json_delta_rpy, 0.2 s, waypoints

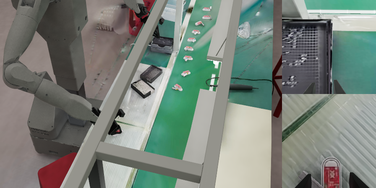R 487 -464 29, 42 39 -82, 69 -72 1, 39. L 533 335 130, 58 -1 -82, -1 -100 0, 19. Base. Head 0 58. Camera 926 -1664 1517, -18 70 -69, 97 25 0

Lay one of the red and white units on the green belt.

{"right": {"position": {"x": -0.2, "y": 0.8, "z": -3.8}, "grip": 0.44}, "left": {"position": {"x": -5.1, "y": 0.2, "z": 5.3}, "rotation": {"roll": 0.1, "pitch": 0.0, "yaw": -0.2}, "grip": 0.22}, "base": {"forward": -0.2, "left": -0.2, "turn_left": 0.0}}
